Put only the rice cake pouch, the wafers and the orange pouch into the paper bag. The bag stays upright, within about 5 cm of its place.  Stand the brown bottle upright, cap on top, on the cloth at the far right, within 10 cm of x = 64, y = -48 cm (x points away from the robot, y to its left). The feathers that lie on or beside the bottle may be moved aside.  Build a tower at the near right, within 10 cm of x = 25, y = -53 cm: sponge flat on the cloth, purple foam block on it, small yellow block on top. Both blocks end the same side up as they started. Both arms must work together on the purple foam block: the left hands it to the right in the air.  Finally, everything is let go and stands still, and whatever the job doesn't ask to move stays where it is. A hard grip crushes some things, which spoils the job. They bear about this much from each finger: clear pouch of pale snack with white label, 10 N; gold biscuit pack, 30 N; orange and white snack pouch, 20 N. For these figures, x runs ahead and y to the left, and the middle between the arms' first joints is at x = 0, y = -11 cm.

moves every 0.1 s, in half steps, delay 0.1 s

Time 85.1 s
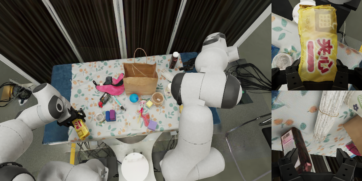C566 R577728393432571518444464426068e558619303 L417729299528591469417507445048e420595229

R442414391456532490500 L630402568474450469500
R435410396461528493500 L630404566472450470500
R427404401466526495500 L629408565472448470500
R420400405471524497500 L627410565470448470500
R409394411477520502500 L629410565470448468500
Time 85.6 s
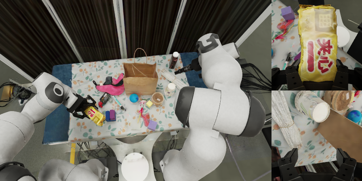C566 R566714374438578508429449453068e557602279 L442712311558577472442515420048e420595230

R402388414482518504500 L629410565470450468500
R398384415485516505500 L631410564469450466500
R397382420487516505500 L630410562469450466500
R396380422489516504500 L631408559469452466500
R401382425491516503500 L630408560472452468500
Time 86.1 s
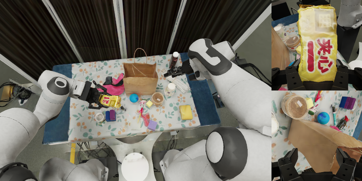C566 R544695358435576502427438471068e570595251 L466696323581557486475511404048e421594231

R407384425490518501500 L607422549478460474500
R414388426490518501500 L585434536483468481500
R419390427489520500500 L550454516487480488500
R419392427489520500500 L527468503491488493500
R419392427487518500500 L514480497494494496500
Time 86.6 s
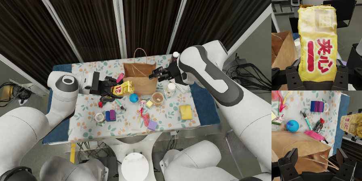C566 R521676343431572500429431487068e579598229 L482686331590544498497502400048e422594231

R417392428488518502500 L511484494495494498500
R435408442490516501500 L511486494495496498500
R450424456492514503500 L511486494495496498500
R477452478496510501500 L510486492
R498472494500506500500 L509490495
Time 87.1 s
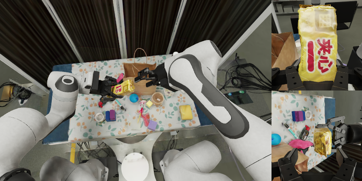C566 R505660331430571499429430499068e583602217 L483685331590543499499500400048e421594230

R508484504 L505494496
R511486507
R512484509
R512484509
R509484507 L501504502
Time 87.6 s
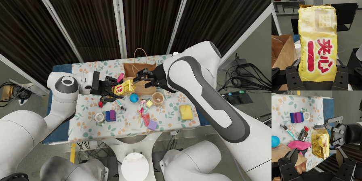C566 R505659330430571499429430501068e583603215 L484683331591542499499500400048e420595229

R506484504
R501486504
R499492503
R499498503
hold
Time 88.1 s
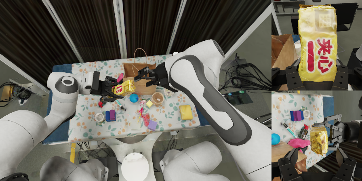C566 R506657330430571501429430500068e581603214 L484683331591542499499500400048e420595229

hold
hold
hold
hold
hold
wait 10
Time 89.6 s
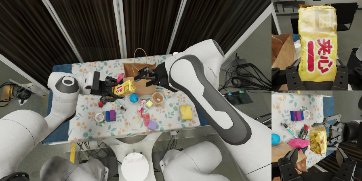C566 R506657330430571501429430500068e581603214 L484684330591542499499499400048e421594229

hold
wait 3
R485510499
R470522500
R446546502
R427570505
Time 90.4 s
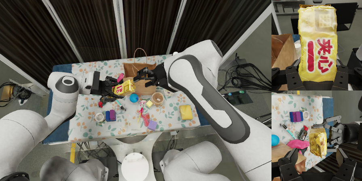C566 R504658330429571500429429500068e581603216 L484684331591542499499500400048e421594229

R424578506
R429576504
R449556505
R467536508
R484518508
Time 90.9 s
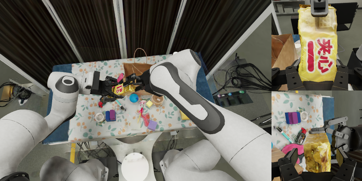C566 R492670330429571499429429501068e579600222 L484684331591542499499500400048e421594229

R494506506
R498500505
R498500505
R498500505
R498500505
R497500503503502501475
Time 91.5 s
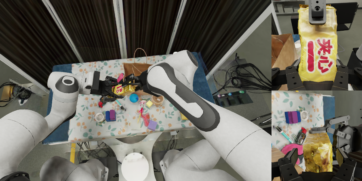C566 R490672331430571499429430501068e578599224 L484684331591542499499500400048e421594229

R498502501502502499475
R502502499500502500475
R502502499500500500491
hold
hold
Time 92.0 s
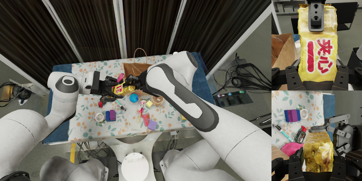C566 R490672331430571501429430500043e578599224 L483684331590543499499500400048e421594229

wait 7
L501496497500500500521
L501496497500500500521
L499498498500500500521
L498500501500498500509
R503496501 L496502501
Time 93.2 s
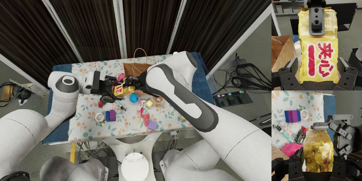C566 R490673330430571500429430500043e578599224 L484683331591542499498500400070e421594229

R503496501 L496504501
R503496501 L496504499
R501496502 L496504499
R501496502 L496504499
R500496500 L496504499
R500496500 L496504499
R500496500 L497502497
R500496500 L497502497
R500496500 L482494498
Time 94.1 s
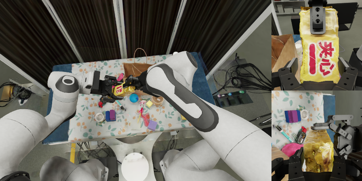C566 R490673331430571500429430501043e578599224 L484683331591542499499500400070e421594229

R500496500 L468486499
L432466494501502502500
L402448486
R504492511502500493500 L404436451501508510500
R505484521501498485500 L419430421500512519500
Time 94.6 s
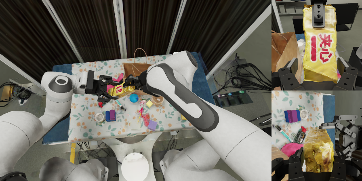C566 R490672331429571500429429500043e578599224 L476681331591542501501500400070e419595226

R512466553502492463500 L464442386501516527500
R519454583501490444500 L500458362504518535500
R520446616500488428500 L539504370505520538500
R517446638499488420500 L557544386507520542500
R526462650500486415500 L570592422509518543500
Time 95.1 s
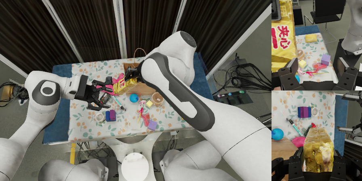C566 R494662338447585499415447493043e572597228 L472673315584555493491500400070e416599207

R534476656499486413500 L578624451508518546500
R555494655501488415500 L582642469508518546500
R571504651504488416500 L590644479508520546500
R564508626506492432500 L595644486507520544500
R551508601506494445500 L601644492505520543500
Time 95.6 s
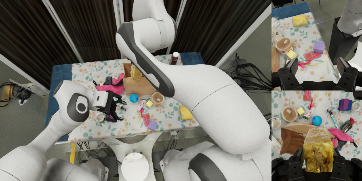C566 R505656359495600497402494481043e556594250 L487694306566574491482504402070e419599206

R529506568506498464500 L604646495504520541500
R514502544505500477500 L607648496503520539500
R506500528505500485500 L609646497503520539500
R503498520505502490500 L615642502503520537500
R502500518505502490500 L603616504500516530500
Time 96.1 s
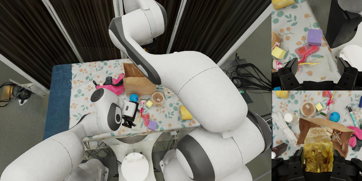C566 R509657368510599498403509479043e551595260 L502719302544589490470504405070e430594225

R502502518505502490500 L587594507498514524500
R500504517504502492500 L559562511497510516500
R498506513502502495500 L535534515500508511500
R497506510 L522514513500506506500
R500504506 L516502509501506504500
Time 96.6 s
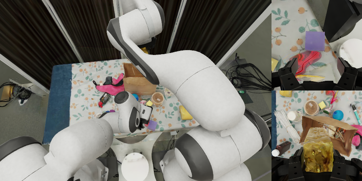C566 R510657369514599500403514480043e550595261 L513733302533593488465500406070e444595241

L513500506501506504500
L512500504501506504500
L512502504
L511504500
L508506499
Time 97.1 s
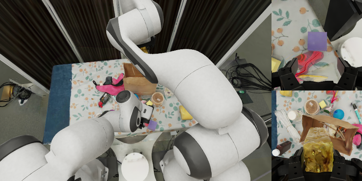C566 R510657370515599500403514480043e550596262 L514732303532594489464501407070e445595242

L506508498
L501506497
hold
hold
hold
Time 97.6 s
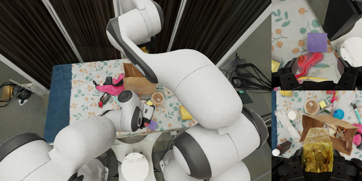C566 R510657370515599500403514480043e550596262 L515734303531594487463500407070e446595243

L500496500
hold
hold
hold
hold
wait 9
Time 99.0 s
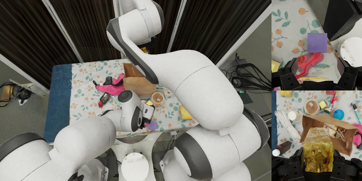C566 R510657370514599500403514480043e550596261 L515734303531594487463500407070e446595243

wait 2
R498512501
R498526501499500498500
R499562498500498494500
R499594498499498490500
R499622498499496485500
R497638497498498484500
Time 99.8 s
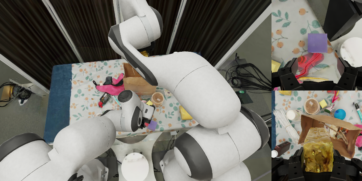C566 R510665370516599500403515479043e550596261 L515733303532594488463500407070e446595243

R496646499499498485500 L507526495
R495652504500500489500 L516550492
R503650508499500492500 L528586488
R512646509500500494500 L540618486
R519644510 L540626488
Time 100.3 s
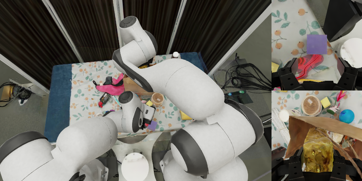C566 R511691368521598500405520477043e548596264 L517736302532594488463500407070e448596245

R526642512 L540622492
R528640513 L535596502
R526638514 L531572508
R518616515 L523548511
R510596516 L519532510
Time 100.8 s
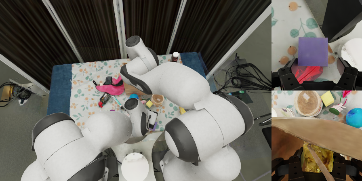C566 R515716368521598500405521477043e546599271 L521751299530594486463499407070e458601256

R502568518 L513522508
R500548519 L511520507
R500528519 L508520506
R500518517 L508520506
R502514516 L508520504502500499460
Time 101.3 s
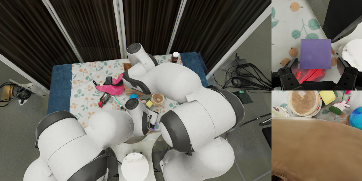C566 R516726368521598500405521477043e544601276 L522752299531594487463500407070e459602258

R502512516 L506518504500500500460
R502512516 L503514503500500500461
R502512516 L501506504500500500476
R500512517 L501502502500500500485
R499512515 L498502501500500500485
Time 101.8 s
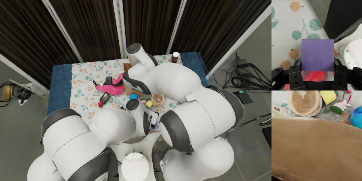C566 R516726368522598500405521477043e543601276 L523754300532594487463500407045e461604260

R498508513 L498502501500500500485
R499508509
R497508503
R497508499
R498508494
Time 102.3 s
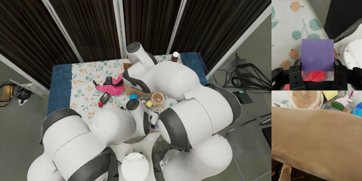C566 R517726371523597501405522478043e543602278 L523754300532594488463500407045e461604260

R497508492497500499519
R497508492497500499519 L498500501
R497508492497502499519
R497502492498500501506
R494482496 L494486502
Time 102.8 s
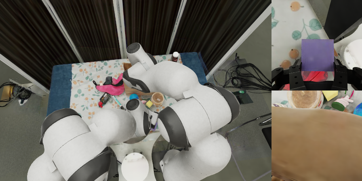C566 R517728370523597500405523478062e542602278 L523754300532594488463500407045e461604260

R490464497e496490478 L492472503
R484426497e505482460 L485434505
R480390492 L475396509
R475354483 L467358509
R474330480 L457330505
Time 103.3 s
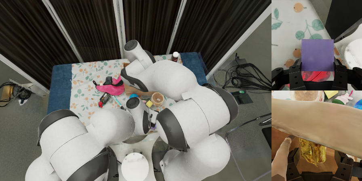C566 R515722373525597501406525478062e542602277 L523750302532594488462501407045e458602258

R474324475496500506500 L451342492
R474328473496500508500 L446368481
R477362472494498508500 L451414471
R480396473494498508500 L457452469498498507490
R486440473492496507500 L462478471498498507490
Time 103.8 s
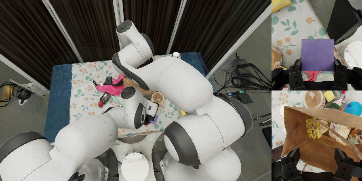C566 R511693373526597503406526480062e545598268 L521729306535593488462502407045e446595244

R490472472492496507500 L467488473496498508490
R492488471492496507500 L469488477496498508490
R494492470492496507500 L472486480498498507490
R494492472492496507500 L477482483
R493492473492496507500 L483478487
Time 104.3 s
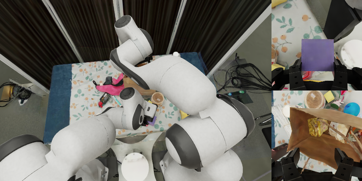C566 R510689373526597502406526480062e546598267 L518729304532594486462500407045e445595242

R496490476494498506500 L492478490
R498488482 L498482494
R502488487 L503492497
R504492492 L504500501
R504500494 L505506502
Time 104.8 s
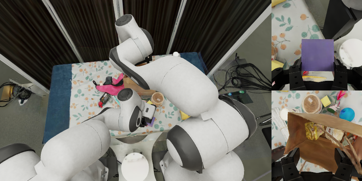C566 R509688370523597500405522478062e546597266 L516726302532594488463500407045e441594237

R503506497 L504508505
R504508499 L504508505
R501506502 L504508505
R499502504 L504508505
R498500505 L504508505
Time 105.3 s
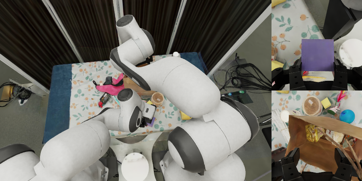C566 R510688369523597499405522478062e547597265 L516726302532594488463500407045e441594237

R498500505 L504508505
R498500505 L504506505
R498500505 L505504507
R498500505 L506502506
L506498506
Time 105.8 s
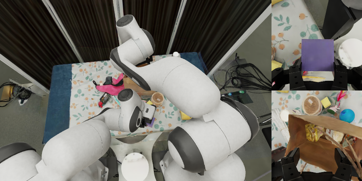C566 R510688369523597499405522478062e547597265 L516727301531594487463500407045e442594238

L506498504
L503498503
hold
hold
hold
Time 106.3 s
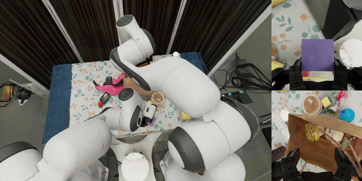C566 R510688370523597500405522478062e547597265 L517727302532594488463500407045e442594238

hold
L487494507500496500490
L478488514500492500490
R501502496503494501508 L446468534500478500490
R500502489504486505508 L416450551500466500490
R500504470508470512508 L389430565500454500490
R503504448512454517500 L371414567500448500490
R506502426517442524500 L364406559499444498490
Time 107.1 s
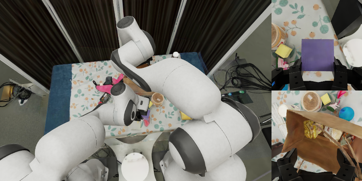C566 R508689370520598504406520471070e549596263 L507723313533594493478500402045e439594237

R508498408520436527500 L363406551499444498490
R509498399521432529500 L387424529499454498490
R510500397521430529500 L412442514500464500490
R509502399519430529500 L447464493498478501490
R506504402520430531500 L472482480498488501490
